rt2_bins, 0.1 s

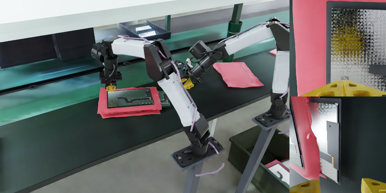R 323 88 93, 29 58 -76, -28 -71 -65, 34. L 446 422 96, 16 5 -99, -26 -96 -9, 0. Camera -418 687 693, 72 -38 -59, -46 -89 0

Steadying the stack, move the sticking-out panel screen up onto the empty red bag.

0 128 131 124 130 129 128 166 128 128 126 128 128 128 255
